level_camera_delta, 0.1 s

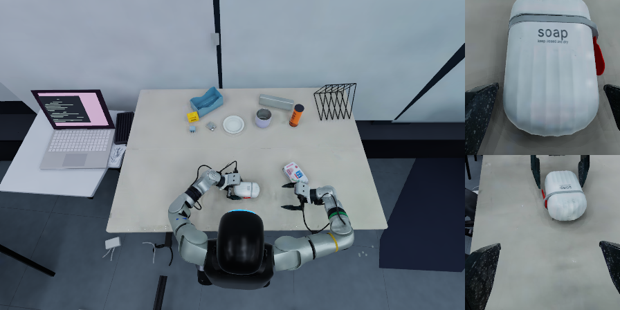R 214 971 316, -87 47 12, 14 1 99, 81. L 39 1044 374, 76 64 -7, -7 -2 -100, 81. Camera 1071, 0 89 46, 100 0 0

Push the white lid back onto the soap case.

R500500500500500500501 L498497500500500499501
